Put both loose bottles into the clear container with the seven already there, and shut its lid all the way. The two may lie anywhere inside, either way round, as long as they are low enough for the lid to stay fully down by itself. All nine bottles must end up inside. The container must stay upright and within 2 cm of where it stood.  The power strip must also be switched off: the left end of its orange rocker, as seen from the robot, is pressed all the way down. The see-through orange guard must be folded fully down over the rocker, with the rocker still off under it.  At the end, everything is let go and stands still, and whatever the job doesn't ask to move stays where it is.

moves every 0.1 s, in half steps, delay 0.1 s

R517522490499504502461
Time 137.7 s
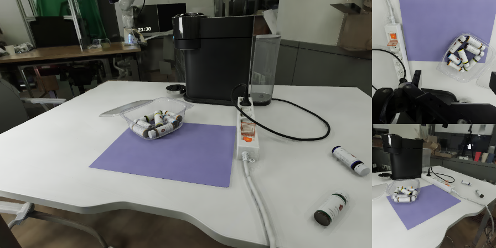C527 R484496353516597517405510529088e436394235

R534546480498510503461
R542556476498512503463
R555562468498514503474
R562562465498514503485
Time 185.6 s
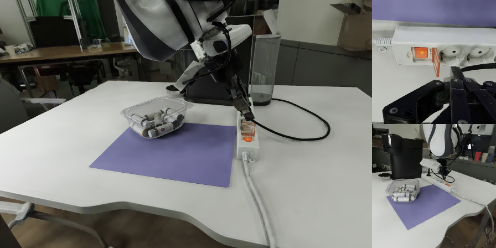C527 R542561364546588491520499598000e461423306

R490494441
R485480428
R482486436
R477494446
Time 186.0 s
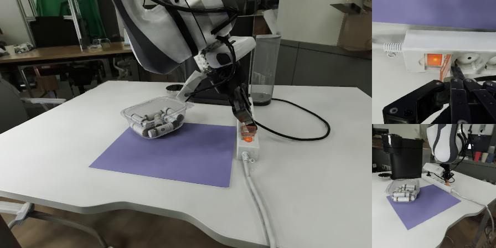C527 R543565359546588491520499598000e461424307

R477508464
R480516480
R480518483
R482518484
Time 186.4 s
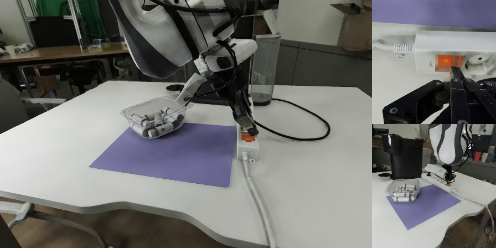C527 R543566356546589492520498598000e460424307

R482518484
R482518484
R480492486
R482464487
R477432481496498499540
R471398475496498499540
R464370464494498501540
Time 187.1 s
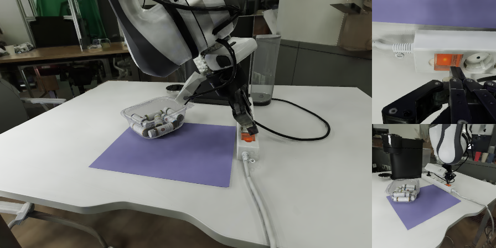C527 R542564356546588492521498598007e460422306

R457354457494498501540
R460384456495496504540
R463420459495496504540
R471456462495496504540
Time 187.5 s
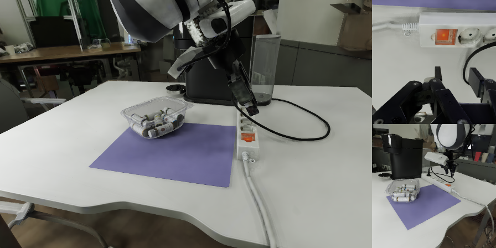C527 R540549355547588492522497598047e457413297

R477476466493494503537
R483482473492494501527
R484482478492494501517
R487480483494496501507
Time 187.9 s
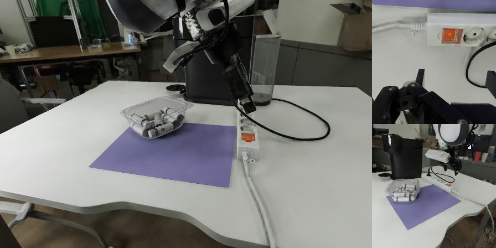C527 R539547353546588492521498598085e456410293

R491480489
R496486492
R498494496
hold
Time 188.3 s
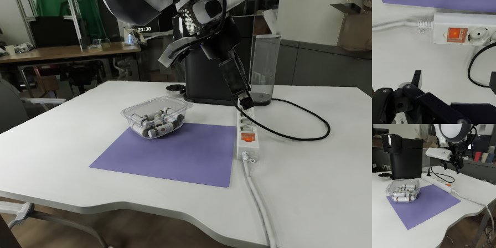C527 R537544351546588491520500598088e455408291

R502504501
R503504502
R504504505
R504504505
R504504505
R504504505
R504504505
R504504505
R504504505
R504504505
R504502505
